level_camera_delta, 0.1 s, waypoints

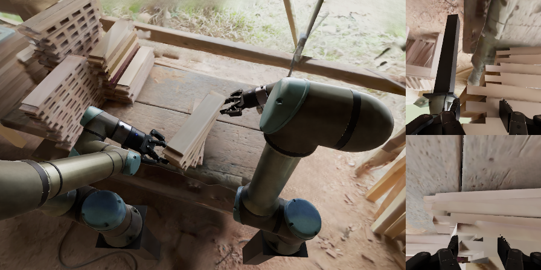R 100 793 691, -81 57 15, -18 0 -98, 56. L -128 789 441, 81 57 -14, 18 -1 98, 55. Camera 939, 1 83 56, 100 -1 0

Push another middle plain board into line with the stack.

R503535512500496500499 L503536502499496500501
